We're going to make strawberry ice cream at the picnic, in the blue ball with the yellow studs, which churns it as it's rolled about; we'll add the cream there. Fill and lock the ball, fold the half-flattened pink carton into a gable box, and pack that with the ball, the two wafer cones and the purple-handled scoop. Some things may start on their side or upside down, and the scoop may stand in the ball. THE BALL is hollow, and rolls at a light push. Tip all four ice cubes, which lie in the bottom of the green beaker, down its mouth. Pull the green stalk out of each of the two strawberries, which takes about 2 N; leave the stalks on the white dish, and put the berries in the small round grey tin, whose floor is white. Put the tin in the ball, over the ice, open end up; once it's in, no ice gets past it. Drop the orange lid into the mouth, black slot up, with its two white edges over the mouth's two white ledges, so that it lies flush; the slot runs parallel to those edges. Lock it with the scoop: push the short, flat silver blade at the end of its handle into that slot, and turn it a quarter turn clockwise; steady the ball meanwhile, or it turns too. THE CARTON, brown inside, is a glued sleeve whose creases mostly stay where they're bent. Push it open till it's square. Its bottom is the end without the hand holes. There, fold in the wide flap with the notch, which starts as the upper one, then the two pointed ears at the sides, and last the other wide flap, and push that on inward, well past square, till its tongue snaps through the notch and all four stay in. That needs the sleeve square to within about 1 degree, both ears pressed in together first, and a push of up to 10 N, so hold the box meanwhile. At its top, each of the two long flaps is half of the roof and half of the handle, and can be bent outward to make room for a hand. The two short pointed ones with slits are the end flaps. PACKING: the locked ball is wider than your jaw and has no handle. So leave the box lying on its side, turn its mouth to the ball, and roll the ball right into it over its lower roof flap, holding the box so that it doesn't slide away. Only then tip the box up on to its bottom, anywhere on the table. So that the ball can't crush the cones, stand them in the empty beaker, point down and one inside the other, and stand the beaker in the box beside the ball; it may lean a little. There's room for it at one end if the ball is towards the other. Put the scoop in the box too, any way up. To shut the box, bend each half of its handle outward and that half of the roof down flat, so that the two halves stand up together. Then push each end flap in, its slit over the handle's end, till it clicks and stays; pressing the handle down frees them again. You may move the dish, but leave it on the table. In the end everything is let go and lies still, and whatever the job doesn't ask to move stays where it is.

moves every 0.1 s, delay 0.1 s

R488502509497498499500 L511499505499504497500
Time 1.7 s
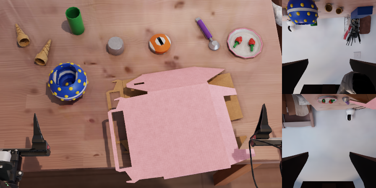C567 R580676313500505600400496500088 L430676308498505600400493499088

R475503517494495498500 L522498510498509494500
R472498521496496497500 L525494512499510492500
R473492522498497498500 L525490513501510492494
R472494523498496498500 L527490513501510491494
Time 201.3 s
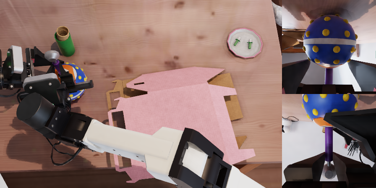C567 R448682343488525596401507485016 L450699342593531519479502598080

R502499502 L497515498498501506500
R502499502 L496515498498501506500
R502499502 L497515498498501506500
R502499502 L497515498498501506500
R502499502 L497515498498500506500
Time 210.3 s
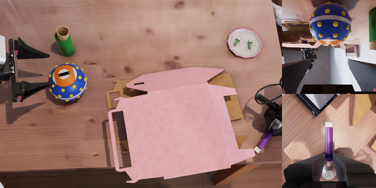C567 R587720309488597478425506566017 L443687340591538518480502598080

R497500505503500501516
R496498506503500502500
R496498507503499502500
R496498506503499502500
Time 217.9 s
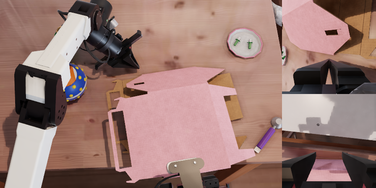C567 R525708274498591540401504485055 L499714356567571480426563476000

R496497499 L506508500496498501500
R496497499 L506508501497498500500
R496497499 L505506501497499500500
R497498500 L503503501
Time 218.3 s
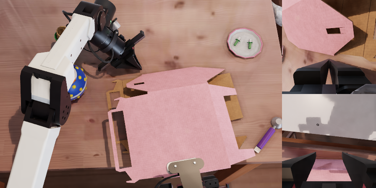C567 R525707273497591540401504484055 L501716356567571479426561472000

R498499500 L502501500
L502501500
L502501501
L502501501
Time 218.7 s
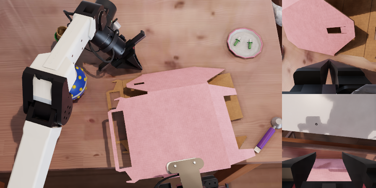C567 R524707273496591540401503484055 L501716356567571478426561471000

L502501501
L502501501
L502501500
L502501500
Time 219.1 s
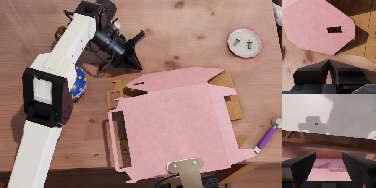C567 R524707273496591540401503484055 L501716357567571478426561471000

L502501501
L502499502
L502500502
L502500501
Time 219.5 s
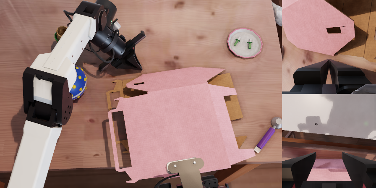C567 R524707273496591540401503484055 L501716356567571478426560471000

L502500501
L502501501
L502500501
hold
L502501501
L502501501
L502501501
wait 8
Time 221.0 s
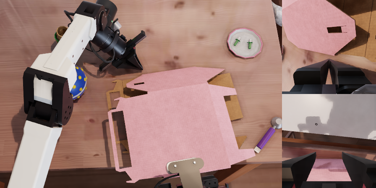C567 R524707273496592540401503484055 L502717357567571478426561471000

R500500503 L503504499
R500500507 L505508499
R500499509 L506508499
R500499510 L505507499
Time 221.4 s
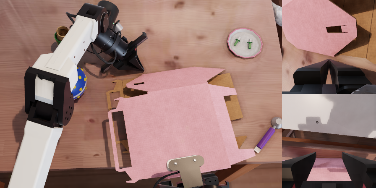C567 R525707275497592540401503485055 L503718356567571478426561471000

R499493512 L502505499
R497488514
R496485517
R498484520
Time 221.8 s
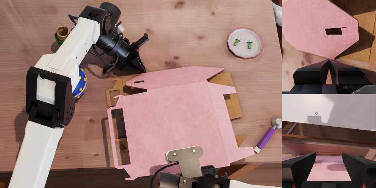C567 R524705279496592539401502484055 L504720357568570478427562471000

R497484524 L499501498
R496485526 L499501497
R496488527 L499501498
R497490525 L499501498
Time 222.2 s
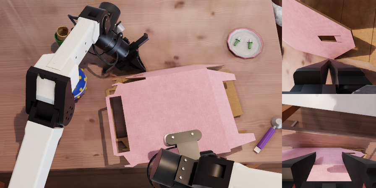C567 R523700286496592538401502484055 L504720357568570479427562471000

R498494517 L499500498
R498496515 L499501498
R498497515 L499501498
R497496515 L500501498
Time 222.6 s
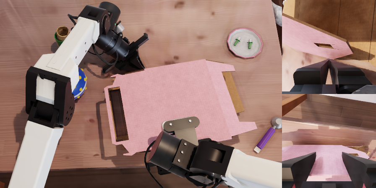C567 R522698292496592538401503483055 L504720357567571479427562471000

R496496512 L500501498
R497497510 L500501498
R498498509 L500501498
R498499510 L500501498
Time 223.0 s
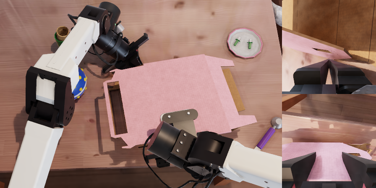C567 R522697295496592539401503483055 L504720357567571479426561471000

R497499511 L500501498
R497499511
R497498508
R498499506
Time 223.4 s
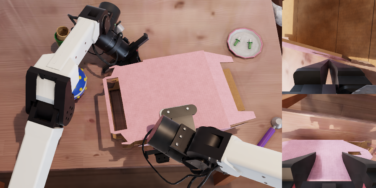C567 R521697298496592538401503483055 L504720357567571479427561471000

R498498505
R498498505
R498498505
R498498505
R498498505
R498499505
R499499504
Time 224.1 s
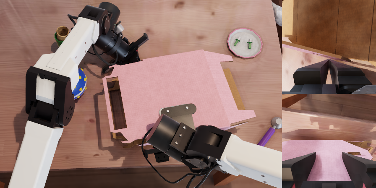C567 R521697298496592538402503483055 L504720357568571479427561471000

R500499503
R500499503
R500499503
R500499503
R500499503
R500499502
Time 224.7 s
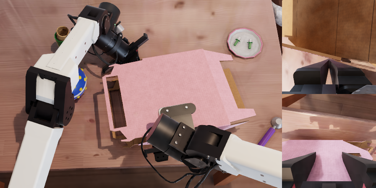C567 R521697298496592538402503483055 L504720357568571478427561471000

R501499502
hold
hold
hold
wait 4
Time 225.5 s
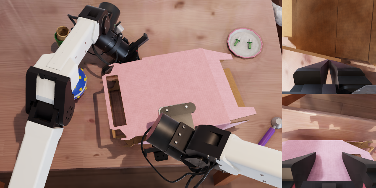C567 R521697299496592539402503483055 L504720356568571478427561471000

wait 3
R501503496494499499500
R501506491489499498500
R501510487485498498500
R501513483482497498500
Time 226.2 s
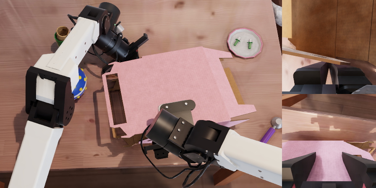C567 R521697299497594535401503483055 L504720356567571478427561471000

R501514484483498498500
R501514485485498498500
R500514488487499499500
R500513491489499500500
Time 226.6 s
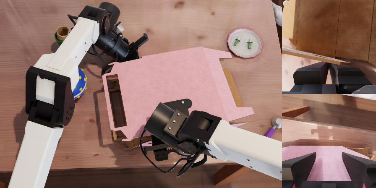C567 R522701296500598520402504482055 L504720356567571478427561471000

R499510493491499500500
R498508495493499500500
R498508496493499500500
R498507496494499501500
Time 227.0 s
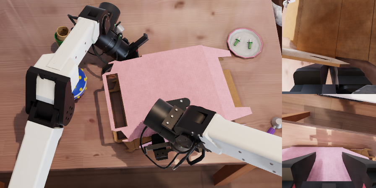C567 R522705296502599514402504481055 L504720356567571478427561471000

R497504497495499501500
R496502499496499501500
R497502498496499501500
R498502495496499501500
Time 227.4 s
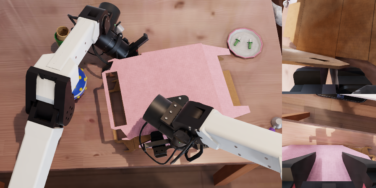C567 R522705298502599513402504481055 L504720356567571478427561471000

R499502493496499501500
R499502493496499501500
R498502493496500501500
R498502493496500500500
R499502493496500500500
R499502494496500501500
R499502494496500501500
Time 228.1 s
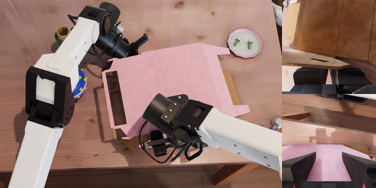C567 R522705298502599512402504481055 L504720356567571478427561471000

R499502493496500501500
R499502493496500501500
R499502493497500501500
R499502493497500501500
R499502493496500500500
R499502494496500500500
R499502493496500500500
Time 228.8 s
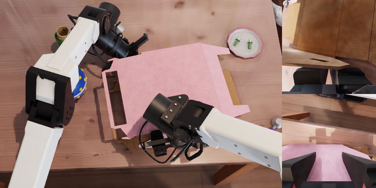C567 R522705298501599512402504481055 L504720356567571478427561471000

R499502493496500500500
R499502493496500500500
R499502494496500501500
R499502494497500501500
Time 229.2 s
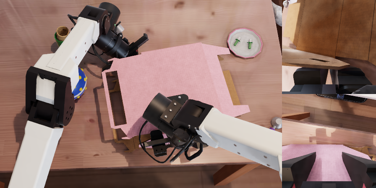C567 R522705298502599512402504481055 L504720356567571478427561471000

R499502493497499501500
R499502493497500501500
R499502493496500500500
R499502494496500500500
R499502493496500500500
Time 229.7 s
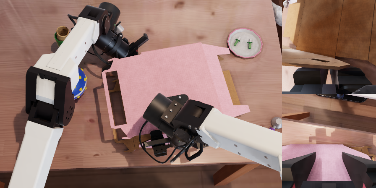C567 R521705298501599512402504481055 L504720356567571478427561471000

R499502493496500500500
R499502493497500500500
R501494485497499501500 L492491507500497500500
R502486477497499501500 L483482515500493500500
R501467478497496504500 L483465516500489499500
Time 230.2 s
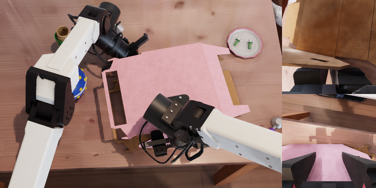C567 R522704297501599514402503481055 L503719357567571479426560470000

R502454484497493505500 L485452516500486499500
R504453495498490507490 L495439513502486498500
R508461501498487507490 L500437510502485499500
R513478510498485508483 L501448504503489501514
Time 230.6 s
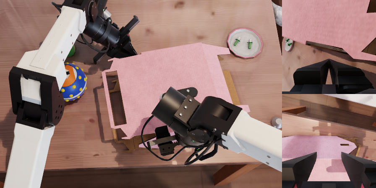C567 R522687297492598518403497475049 L499703361569572490431560459000

R514489518498484510488 L503457500504492502507
R509497515498485509494 L503470498504495502505
R507499517499485509488 L504476495506499504504
R508500519499484511488 L506479491509502506507
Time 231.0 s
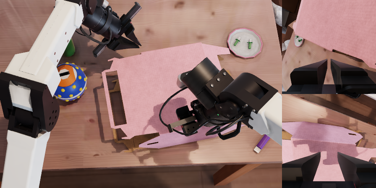C567 R529682307482597518408490462033 L500690360566575498432559456007

R508500521500485511493 L507480489509504506505
R507500522500483512488 L508482488511505507509
R506500523500482513489 L507485486512506508508
R504499520501484512494 L506486488511505507505
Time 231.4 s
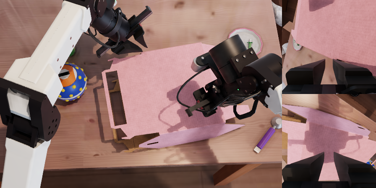C567 R535682318471594518415483450017 L503686354557582501423554465017

R503498520501483513492 L508487488512506507508
R503497523502481516493 L507491486514506509508
R500498515501484513500 L506492490511505506505
R500500514501483514494 L507492490512506506507
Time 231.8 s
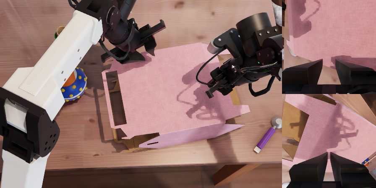C567 R540683328459590516425477438005 L506684348548587506415548477026

R501501519501482516494 L507494487513506508506
R501502513500486514500 L506493490511505506500
R500502512501485514500 L509491490512506506507
R499502518502483517500 L507494489513506508507
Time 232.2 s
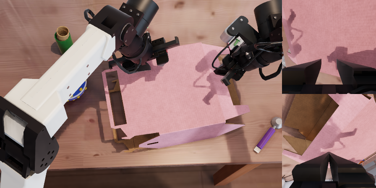C567 R545685338447584512439473425000 L510684341539591513409540491033

R499504514501486514500 L506493491511504506500
R500504513501486515500 L508492489511505506507
R500502518502483517500 L506494489513505508507
R499503513500487515500 L506493491511505506500
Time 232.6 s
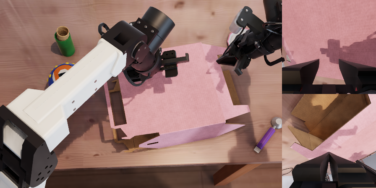C567 R549687348437578506455471416000 L513685335529593522404529503042

R494499500499492511500 L509492489511506506507
R487492493498496509500 L508493487514506509506
R487493494498498509500 L511494481516508511510
R488494494497498508500 L512493480516508510507
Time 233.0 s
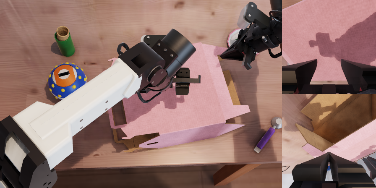C567 R551689351433575503463470412000 L517686327519593532402515516051

R488494494497498508500 L509497487513506508508
R488494495497499508500 L507500492511504506505
R488495494497499508500 L503507497507502503500
R488495495497499508500 L500512501503500501500
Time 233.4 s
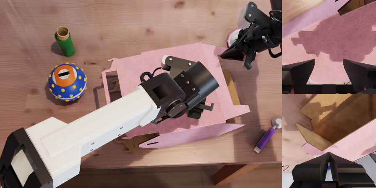C567 R551689351433574502463470412000 L520688320511590542403499526060

R488495495497499508500 L497512501500499500500
R488494495498499508500 L495514498497500502500
R488494495498499508500 L493518494494500504500
R488494496498499507500 L492521492493500505500
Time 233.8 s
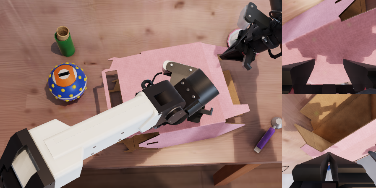C567 R551690350433574502463469412000 L520690320510589545403498526060

R489493496498499507500 L490523491492501505500
R489493495497499507500 L491522490492501505500
R489493495497499507500 L490524488490501506500
R489494495497499507500 L489527486489501507500
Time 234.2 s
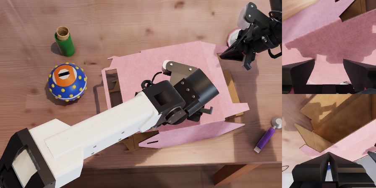C567 R551689351433574502463470412000 L520690321510588547403498525060

R489495495497499507500 L488529484488501507500
R489495495497499507500 L487530483488502507500
R489495494497499507500 L487532482487502508500
R489495494497499507500 L487532481487502508500
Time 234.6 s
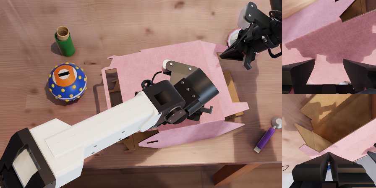C567 R551689351433574502464470412000 L520690322510588547403498525060

R490496496498499506500 L487532481487502508500
R491496496498499506500 L487531480486502508500
R491496496498499506500 L487531479486502508500
R492496496498499506500 L487531478486503508500
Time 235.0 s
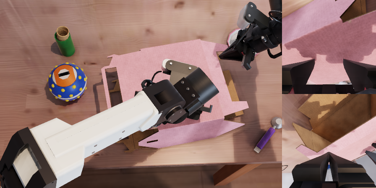C567 R550689350432573502464469412000 L520690322509587548403497524060

R492496496498499506500 L487531478486503508500
R492496496498499506500 L487531478486503508500
R492496496498499505500 L487531478486503508500
R493497496498499505500 L487531478486503508500
R493497496498499505500 L487531478486503508500
R493497496498499505500 L487531478486503508500
R492497496498499505500 L487531478486503508500
R492497496498499505500 L487531478486503508500
R494497497498500504500 L487531478486503508500
R495498497498500504500 L487531478486503508500
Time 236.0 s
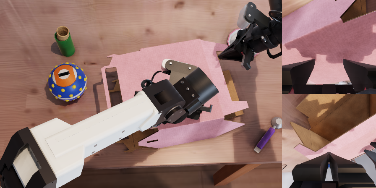C567 R549688350431572501465468412000 L520690323509587548403497524060

R495498497498500504500 L487531478486503508500
R495498498498500504500 L488531478486503508500
R495498498498500503500 L487531478486503508500
R495498498498500503500 L487531478486503508500
R495497498499500503500 L487531478486503508500
R495498498499500503500 L487531478486503508500
R495498498499499503500 L487531478486503508500
R495497499499499503500 L487531478486503508500
R495497498499500503500 L487531478485503508500
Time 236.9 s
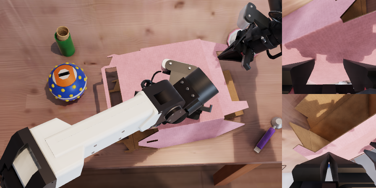C567 R549689350430572501465467412000 L520690323509587548403497524060

R495498497499500503500 L487531478485503508500
R495498498499500503500 L487531478485503508500
R495496499499500503500 L487531477485503508500
R495496499499500503500 L487531477485503508500
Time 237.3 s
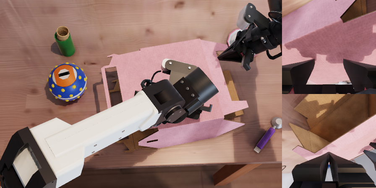C567 R549689350430572500465467412000 L520690323509587548403497524060

R496496499499500503500 L487531477485503508500
R495497498499499503500 L487531477485503508500
R495497498499499503500 L487531477486503508500
R495498498499500503500 L488531477486503508500
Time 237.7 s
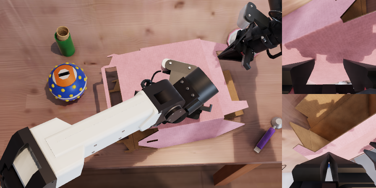C567 R549688350430572501465467412000 L520690323509587548403497524060

R495498498499500503500 L487531477486503508500
R495498498499500503500 L487531478485503508500
R495497498499500503500 L487531478485503508500
R495497499499500503500 L487531477485503508500
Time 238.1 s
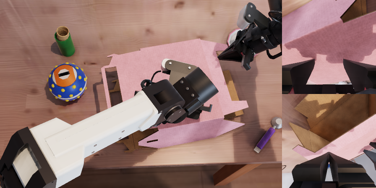C567 R549689350430572501465467412000 L520690323509587548403497524060

R495497499499500503500 L488531477485503508500
R496497499499499503500 L488531477486503508500
R495497498499499503500 L487531477486503508500
R495497498499500503500 L487531478486503508500
R495498498499500503500 L487531478485503508500
R495498498499500503500 L487531478485503508500
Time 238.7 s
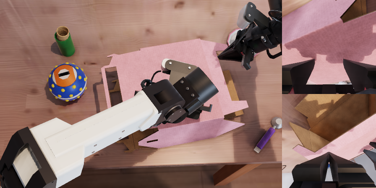C567 R549688350430572500465467412000 L520690323509587548403497524060

R495497498499500503500 L487531477485503508500
R495497498499500503500 L487531477486503508500
R495497499500500503500 L488531477486503508500
R495497499500500503500 L487531477486503508500
R495496499500500503500 L487531478485503508500
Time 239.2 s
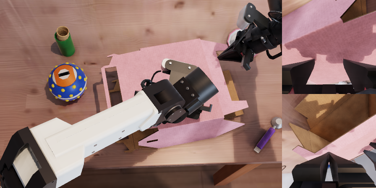C567 R549689350430572500465467412000 L520690323509587548403497524060

R496495498499500503500 L487531478485503508500
R496495498499500503500 L487531477485503508500
R496496498 L487531477486503508500
R496496499 L487531477486503508500
